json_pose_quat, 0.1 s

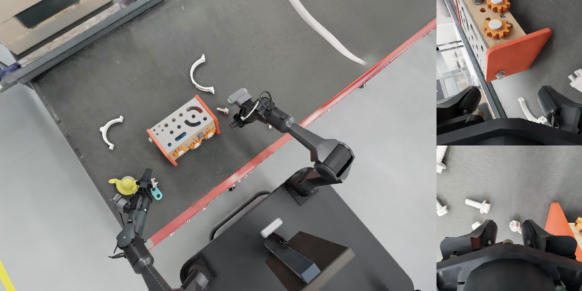R 359 -250 118, 30 -2 -95, 6 100 0, 32. L 383 186 171, 65 -60 -47, -19 46 -87, 71. Camera 165 47 1021, 18 -15 -97, -64 -77 1
{"right": {"position": [0.359, -0.250, 0.118], "rotation": [0.153, 0.028, 0.988, -0.005], "gripper": 0.032}, "left": {"position": [0.383, 0.186, 0.171], "rotation": [0.253, -0.259, 0.816, -0.450], "gripper": 0.071}}

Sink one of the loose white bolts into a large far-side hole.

{"right": {"position": [0.380, -0.272, 0.101], "rotation": [0.145, 0.030, 0.989, 0.000], "gripper": 0.033}, "left": {"position": [0.384, 0.188, 0.170], "rotation": [0.253, -0.260, 0.816, -0.450], "gripper": 0.072}}
